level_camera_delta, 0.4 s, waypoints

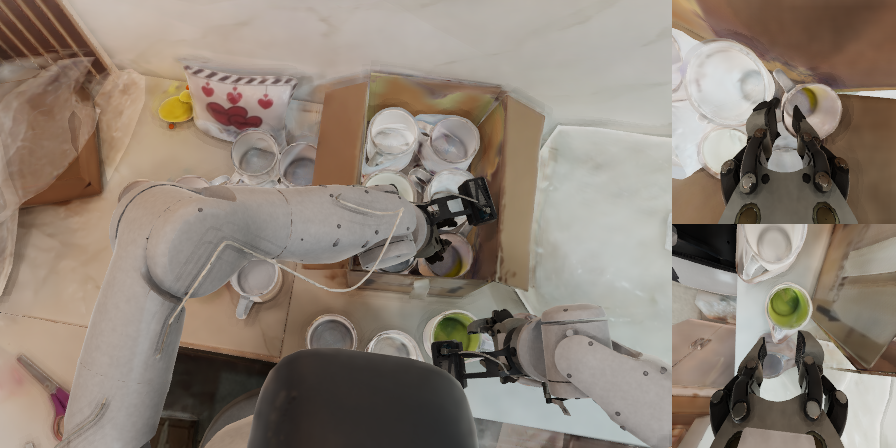R 223 1062 32, -25 97 5, -11 -8 99, 41. L 175 1130 211, 48 87 12, 28 -2 -96, 16. Camera 1228, 0 98 20, 100 0 0

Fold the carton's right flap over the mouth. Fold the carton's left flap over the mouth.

R535481531521519512501 L501386502501499499499
